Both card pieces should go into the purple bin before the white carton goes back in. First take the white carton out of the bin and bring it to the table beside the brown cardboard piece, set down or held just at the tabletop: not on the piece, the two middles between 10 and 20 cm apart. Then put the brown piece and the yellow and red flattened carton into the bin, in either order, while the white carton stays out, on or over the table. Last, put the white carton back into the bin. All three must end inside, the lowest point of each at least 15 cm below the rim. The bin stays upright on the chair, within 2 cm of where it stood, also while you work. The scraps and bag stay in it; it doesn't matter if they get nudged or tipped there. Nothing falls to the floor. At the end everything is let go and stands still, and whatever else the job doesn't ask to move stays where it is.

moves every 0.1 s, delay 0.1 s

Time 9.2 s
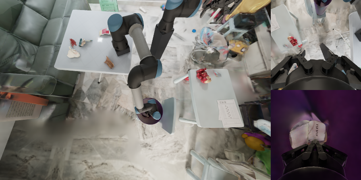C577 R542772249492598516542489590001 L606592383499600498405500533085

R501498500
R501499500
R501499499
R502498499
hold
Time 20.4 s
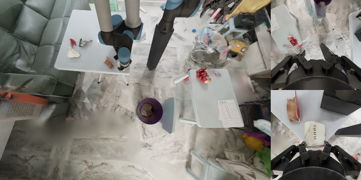C577 R472680351488597522579495562063 L606592383499600498405500533085

R500506502
hold
hold
hold
R500500501501500499522
R500500501501500499522
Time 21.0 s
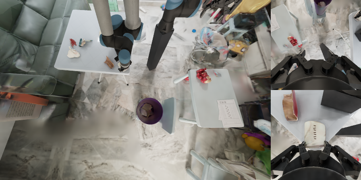C577 R472680351488597523579495562063 L606592383499600498405500533085

R500500501500500500522
R500500500500500500514
R501494499
R501488498
R501483497
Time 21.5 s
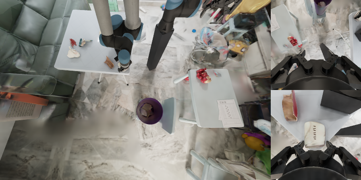C577 R472679351489596524579494562085 L606592383499600498405500533085

R501483497499500501500
R501483496
R501483496
R501483496
R501489498
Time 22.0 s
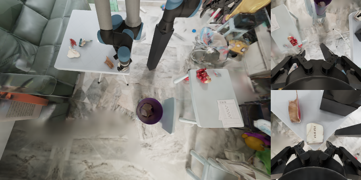C577 R472671350488597523579495562085 L606592383499600498405500533085

R501495498
R500499499
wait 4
R479494502501499504500
R435480511507498511500
R398464525513497517500
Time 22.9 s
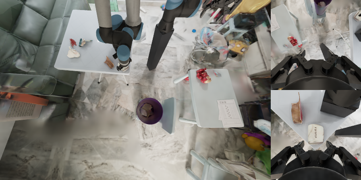C577 R465668351483595525578498562085 L606592383499600498405500533085

R407463531515498515500
R450478520509499508500
R487494507503500502500
R500500500
hold
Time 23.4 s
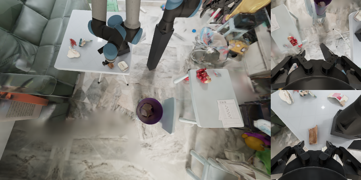C577 R441659358471588536577500564085 L606592383499600498405500533085

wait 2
R497504502
R492515506501501499500
R487528514502502498500
R485536522503503497500
R486535527503503497500
R490529526503503497500
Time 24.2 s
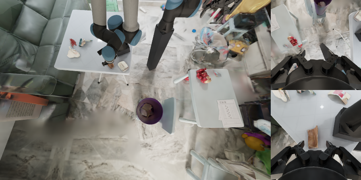C577 R436669364474588539579496561085 L606592383499600498405500533085

R495519519502502498500
R499509510
R500503504
R500501502
hold
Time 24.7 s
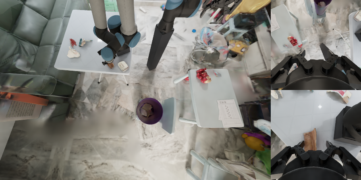C577 R435674369476588541580494560085 L606592383499600498405500533085

hold
hold
R501500501500500500460
R501500501500500500460
R500500500500500500460
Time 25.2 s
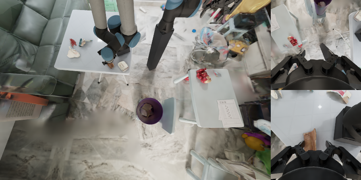C577 R435674369476588541580494560059 L606592383499600498405500533085

R500500500500500500460
R500500500500500500460
R500499500500500500461
R500499499500500500475
R500499499500500500490
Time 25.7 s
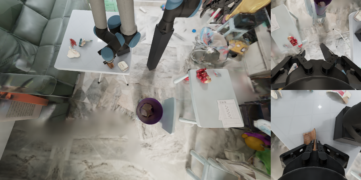C577 R435674369476588541580494560003 L606592383499600498405500533085

hold
hold
R500494498
R501488497
R501483495
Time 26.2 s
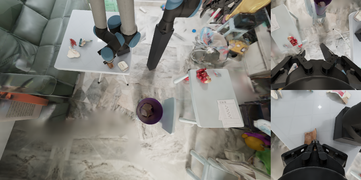C577 R435672369476588541580493560003 L606592383499600498405500533085

R502484495
R501486495
R501492497
R500496498
R500500499
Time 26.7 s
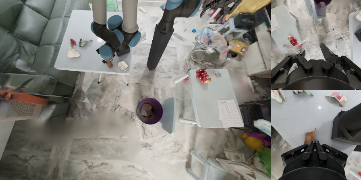C577 R436667367476588541580494560002 L606592383499600498405500533085

hold
hold
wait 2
R499499497
R498498486499498500498
R497497471498496499498
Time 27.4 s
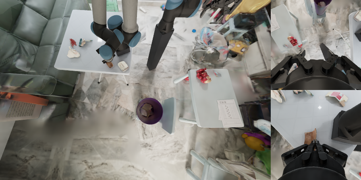C577 R435667366476588541580494560002 L606592383499600498405500533085

R497497453498494498498
R499498438498493497498
R505500424498491497498
R514503413498490496498
R525507404498488496498
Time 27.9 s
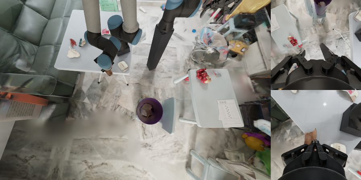C577 R438667333475591534570493571002 L606592383499600498405500533085

R539512399498488495498
R553517397498487495498
R568523400499487494498
R581528406499487494498
R593533417500488494498
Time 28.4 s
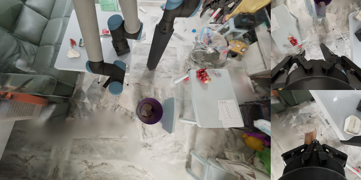C577 R465675289477594526554490583002 L606592383499600498405500533085

R601536428500488495498
R604539442501488495498
R603539456501489496498
R598538469502491496498
R588535480502492497498
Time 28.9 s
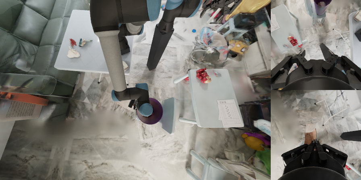C577 R507690267479595524540486591002 L606592383499600498405500533085

R574531489502493497498
R555525496501495498498
R534516499501497499498
R515509500
R503504501
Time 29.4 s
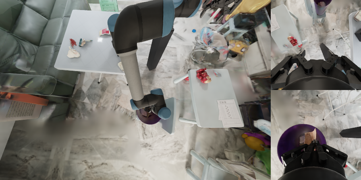C577 R530699264480595524532484593002 L606592383499600498405500533085

R500503501
R500502501
hold
R499502501
R499502501
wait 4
R501508497
R504527491499501500498
R508556484499503501498
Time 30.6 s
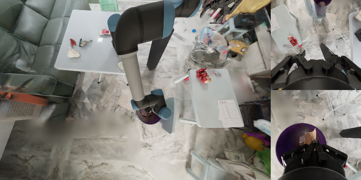C577 R530702263480595524533483593002 L606592383499600498405500533085

R511583481499504501498
R513604483499505501498
R511614489499504501498
R509616497499505501498
R506606504499504501498
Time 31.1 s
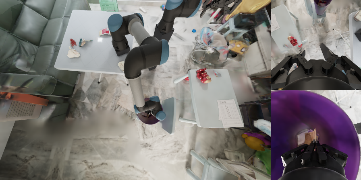C577 R535751257480595524540486591002 L606592383499600498405500533085

R504587509499504501498
R503555507
R502525504
R502505500
R501500499
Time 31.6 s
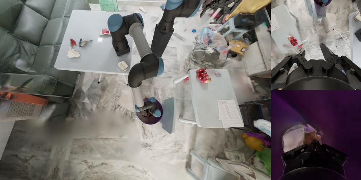C577 R535770260480595524542486590002 L606592383499600498405500533085

hold
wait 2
R500499500500500500540
R500499500500500500540
R500499500500500500540
R500499499500500500540
